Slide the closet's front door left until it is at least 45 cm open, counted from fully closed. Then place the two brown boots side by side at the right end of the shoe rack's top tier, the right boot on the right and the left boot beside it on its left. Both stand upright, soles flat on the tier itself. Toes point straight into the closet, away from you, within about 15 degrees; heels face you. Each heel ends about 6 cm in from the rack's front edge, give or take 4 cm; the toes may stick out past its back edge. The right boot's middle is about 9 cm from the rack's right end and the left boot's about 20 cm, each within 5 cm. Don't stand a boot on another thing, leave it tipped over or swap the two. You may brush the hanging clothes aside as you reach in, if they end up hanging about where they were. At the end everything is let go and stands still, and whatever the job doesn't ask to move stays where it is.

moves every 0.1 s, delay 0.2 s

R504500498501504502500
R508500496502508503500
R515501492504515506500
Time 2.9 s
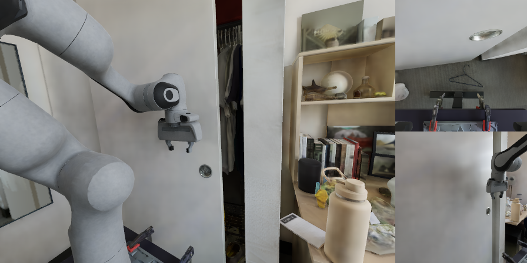C510 R479546407502600500585498447079e416462310

R520501489505521508500
R523502488506525510500
R524502488506527510500
R525502489506527511500
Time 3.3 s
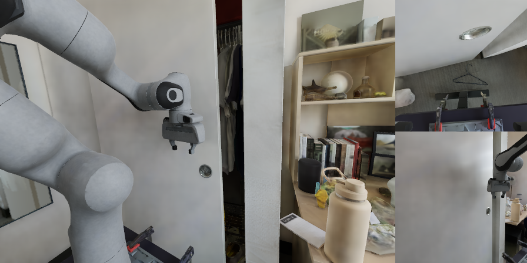C510 R484546404496600504575506434078e415462310

R525503490506527511500
R526503490506527511500
R526504490506527511500
R526504490506528511500
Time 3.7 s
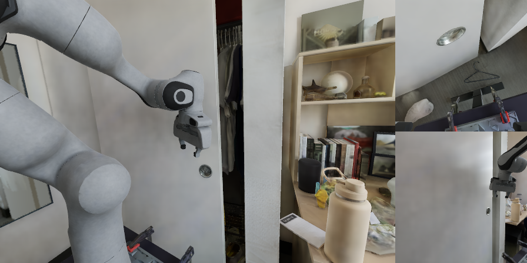C510 R491546400488598513554517418078e416462311

R526503490506528511500
R526503490505527511500
R527503490505527511500
R527503490505527511500
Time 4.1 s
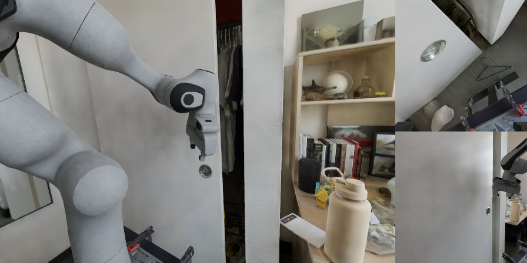C510 R498547396483596523529527408078e417461313

R527503490505527511500
R528503490505527511500
R528503490506528511500
R530503498506527511500
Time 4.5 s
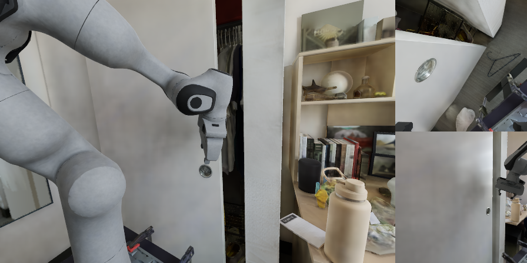C510 R504547392480593532505534406078e418460315

R532504506505526510500
R531504522503521509500
R529504533502516507500
R525505537501511505500
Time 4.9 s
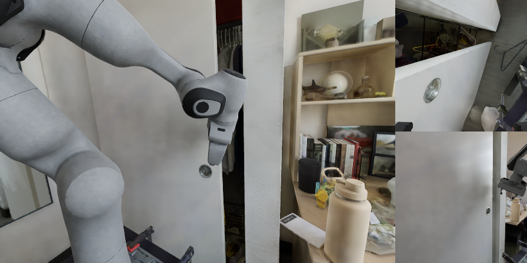C510 R513547392482588545475540412078e423459318

R521505537500507504500
R517505534499505503500
R514504529499505503500
R512503525499504502500
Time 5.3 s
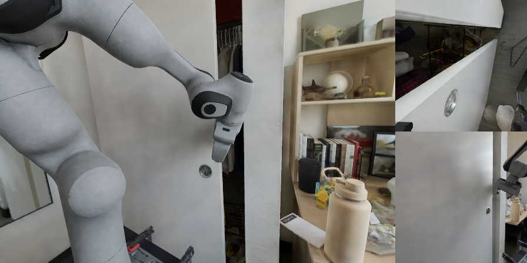C510 R518547399483586547467540415078e429457324

R510503521500504502500
R508502518500504502500
R506502514500503502500
R501502512
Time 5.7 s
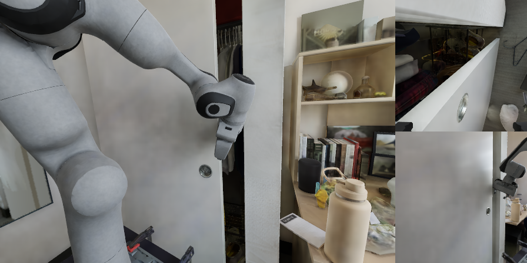C510 R522547405483586548464540416078e434456328

R498502512
R495502512
R494502512
R495502510
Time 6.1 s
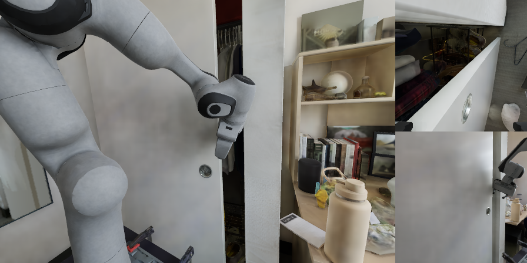C510 R522547407482586548463539416078e435456329

R497503508
R498503506
R499503505
R499503505
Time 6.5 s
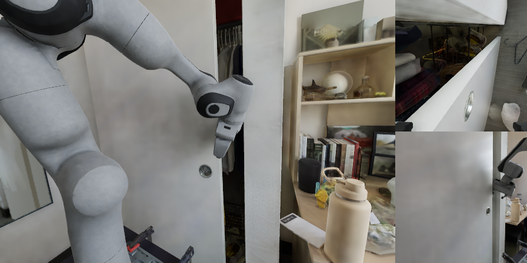C510 R521547409482586548463539416078e435456330

R498503505
R498503505
R498503503
R499502501
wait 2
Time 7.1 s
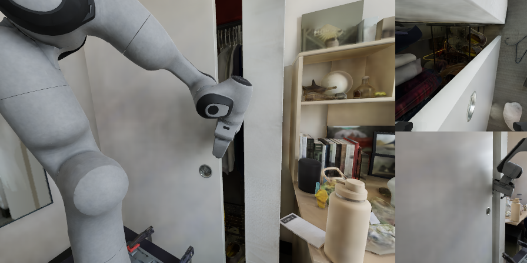C510 R521548410482586548462539416078e435456330

hold
R495500501
R491500503
R487499505
R484498506
R482496506
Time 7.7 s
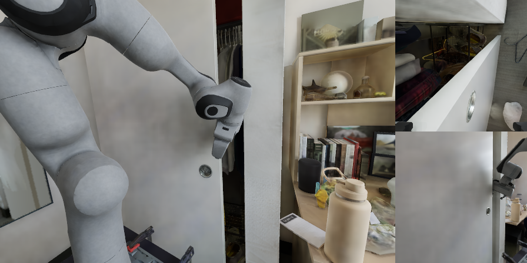C510 R519549411482586547461538416078e435456330

R480495506
R473495509
R466495513
R453495518
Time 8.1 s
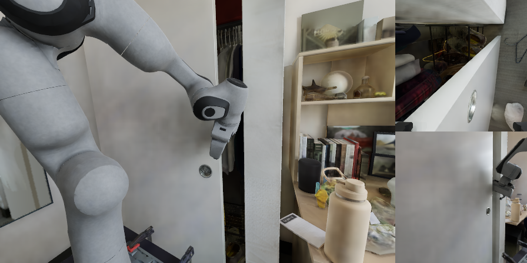C510 R519549412484587548460538417078e434456330

R442495523501497501500
R433495528501496501500
R428495530501495502500
R427495530501495502500
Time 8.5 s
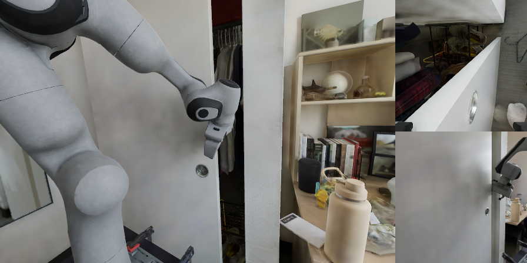C510 R513549414486587548458539418078e431456328

R429495530501495502500
R432495529501496501500
R436495527501496500500
R451495519502497500500
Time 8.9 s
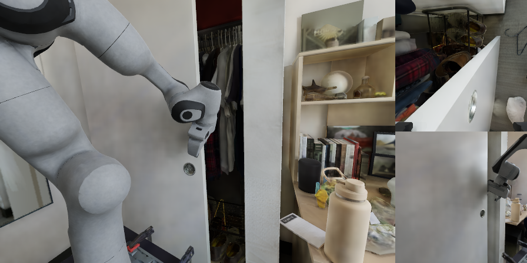C510 R495549422484587547459538417078e426457323

R454495517
R455495516
R454495517
R462495513
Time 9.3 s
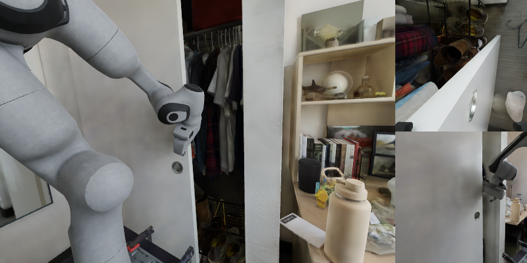C510 R482549429483586548460538416078e423458321

R457495515
R452495517
R446495520
R453495517500497500500
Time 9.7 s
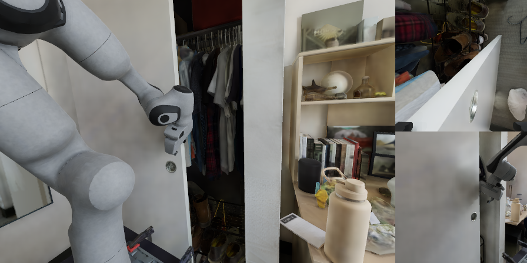C510 R473549433484586548459539417078e421458320

R449494519500496500500
R446494520500496501500
R443495522501497501500
R452495518501496501500
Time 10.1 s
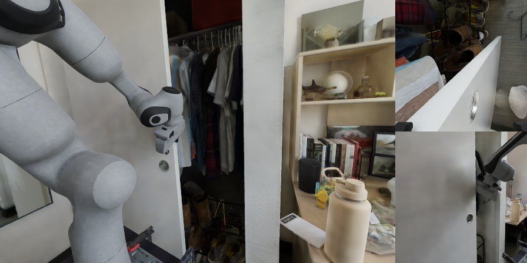C510 R463549438485586548459539417078e420459319

R451495519501496501500
R449495520500496501500
R447495523500497501500e495499507
R455495520500497501500
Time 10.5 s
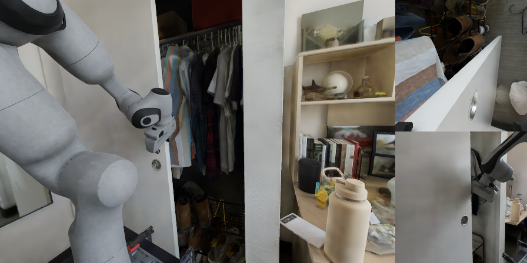C510 R453549442485586549459539417078e420459319

R451495522500496501500
R448495523500496501500
R446496525500496501500
R455496521500496502500
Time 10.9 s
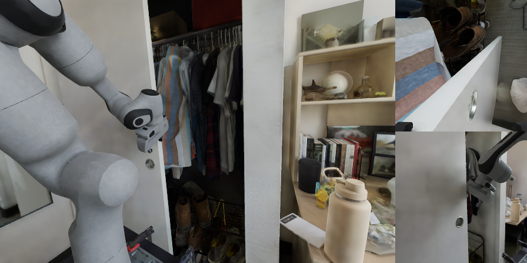C510 R441549446486586549459540418078e418459321

R455496521500496502500
R458496520500496502500
R462496518500497502500
R465496517500497502500
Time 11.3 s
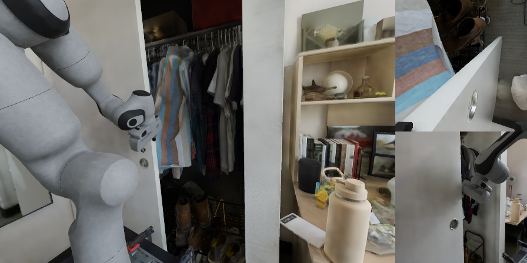C510 R433549450486586549460540418078e418458324

R471496514500497502500
R474496513500497501500
R476496512500497501500
R478496511500497501500
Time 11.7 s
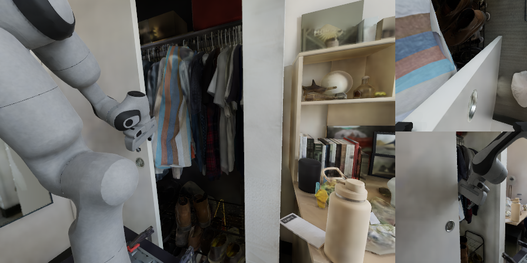C510 R427549453485586549459540418078e418458326

R478496511500496501500
R477496512499496501500
R476496512499496501500
R478496511500496500500
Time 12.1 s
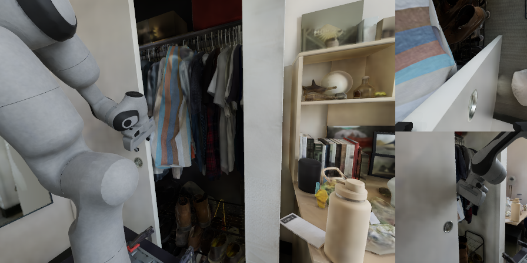C510 R424549454485586549459539418078e418458327

R480496510500496500500
R482496509500496500500
R484496508499496500500
R486496508499497500500
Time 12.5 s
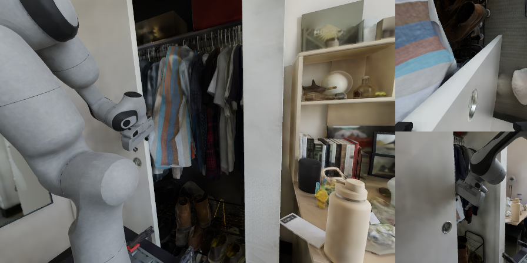C510 R422549455484586549459539418078e418458328

R486496507499497500500
R487496507500497500500
R488496507500497500500
R489496506500497500500
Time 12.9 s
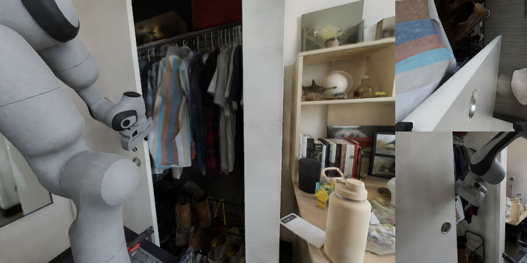C510 R421549455484586549459539418078e418458328

R490496506
R491496505
R491496505
R491496505
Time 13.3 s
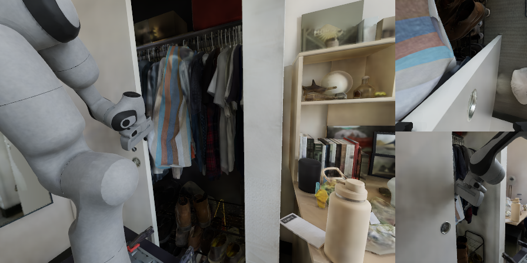C510 R421549456484586549460539417078e418457328

R503503499499497500500
R515509492499496499500
R517510491499495499500
R528517486498495498500
R534522483497495498500
R539526480497494498500
R530521484498495499500
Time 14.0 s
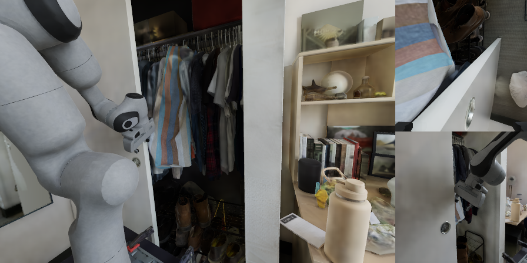C510 R425552454484587547462539416078e419457329

R528525488497494499473
R527530491496494498473
R529537493494493497487
R525530495496494497509
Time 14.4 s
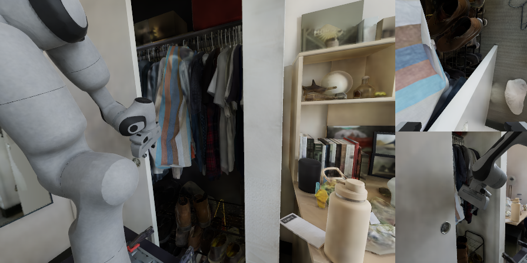C510 R434558450484588544465537414054e421457331

R526534499495494496500
R527537502494493495500
R529542504493492495500
R524533505494493496500
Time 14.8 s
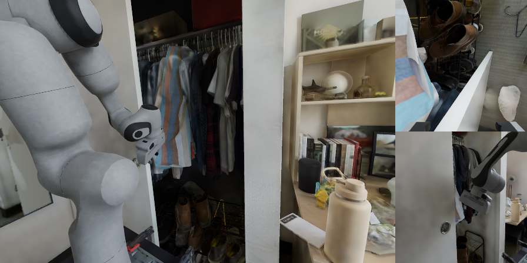C510 R440569448485591538470533410051e426456340

R525535507494493497500
R527538509493493496500
R530542509493492496500
R526535508494494497500
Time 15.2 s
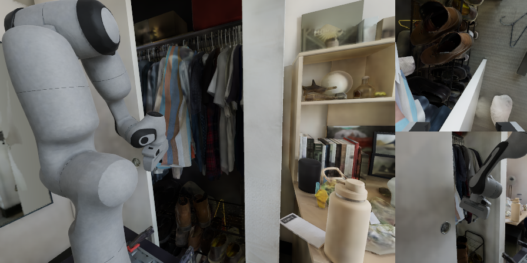C510 R445579448487594531476528407051e431457351

R526537508494494497500
R527539508493494497500
R529543508492494496500
R524535507494496497500
